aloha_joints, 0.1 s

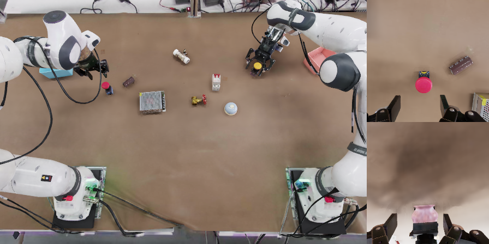R joints 5 60 5 -66 23 92 39, 573 -311 19, -59 39 -71, -60 -80 6, 71. L joints -6 -1 -3 -141 -3 140 -17, 467 446 155, 0 -1 -100, 16 -99 1, 60. Camera -69 40 1031, 33 2 -94, 0 -100 -2
[-0.112, -0.017, -0.044, -2.456, -0.050, 2.452, -0.304, 0.71, 0.092, 1.053, 0.090, -1.153, 0.399, 1.609, 0.688, 0.83]

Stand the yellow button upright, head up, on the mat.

[-0.112, -0.017, -0.044, -2.456, -0.050, 2.452, -0.304, 0.71, 0.074, 1.066, 0.078, -0.997, 0.384, 1.461, 0.726, 0.83]
